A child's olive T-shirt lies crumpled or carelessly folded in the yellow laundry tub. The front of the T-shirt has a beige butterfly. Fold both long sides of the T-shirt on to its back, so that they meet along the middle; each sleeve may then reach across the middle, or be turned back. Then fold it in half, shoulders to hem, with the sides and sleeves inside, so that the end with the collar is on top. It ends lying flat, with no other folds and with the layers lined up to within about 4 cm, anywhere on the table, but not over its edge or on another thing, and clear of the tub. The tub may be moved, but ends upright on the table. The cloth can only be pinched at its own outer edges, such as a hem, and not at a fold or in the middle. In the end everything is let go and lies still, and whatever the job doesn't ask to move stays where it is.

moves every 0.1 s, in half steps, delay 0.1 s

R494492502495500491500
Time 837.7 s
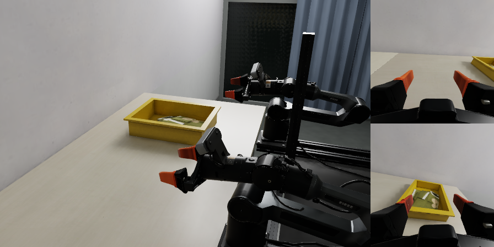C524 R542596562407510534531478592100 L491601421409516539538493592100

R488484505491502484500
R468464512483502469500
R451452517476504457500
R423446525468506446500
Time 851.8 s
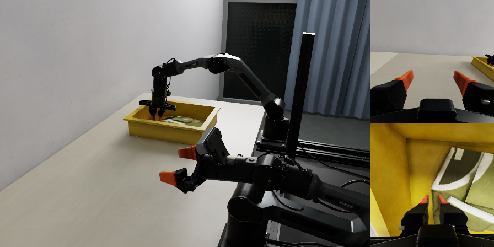C524 R468645587492600502597508478023 L491601421409516539538493592100

R506500498
R503500500
hold
hold
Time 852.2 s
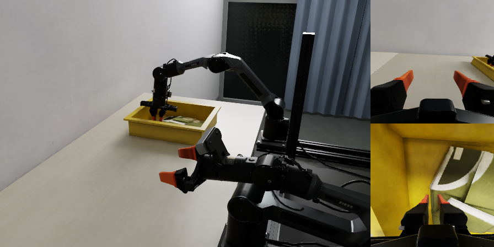C524 R469646586492600502597509477023 L491601421409516539538493592100

hold
hold
hold
hold
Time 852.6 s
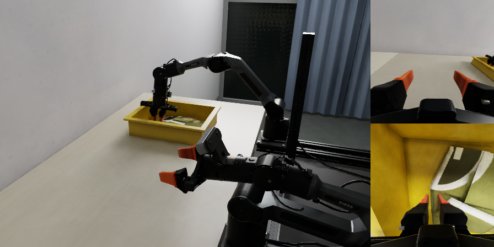C524 R469645586492600502597508477023 L491601421409516539538493592100

hold
R501496499
R504494499
R504494499
R501494499
R500494500
R499496501
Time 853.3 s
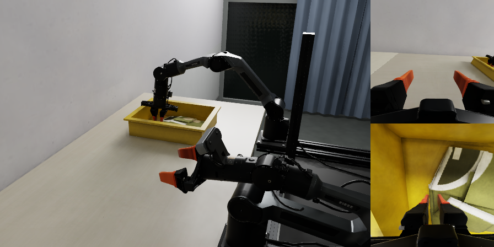C524 R469645586492600502597508477023 L491601421409516539538493592100

R499496501
R499496499
R499496499
R499496501
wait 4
R500498500499500501478
R499498501499500501478
R499498499500500500490
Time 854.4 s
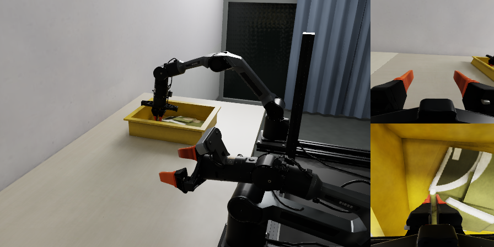C524 R469645586492600502597508477012 L491601421409516539538493592100

R499500499500498500490
R499500499499500501490
hold
hold
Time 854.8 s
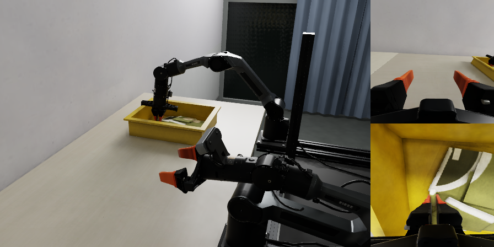C524 R469645586492600502597508477012 L491601421409516539538493592100

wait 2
R501490499
R506482498
R510462496
R516448494
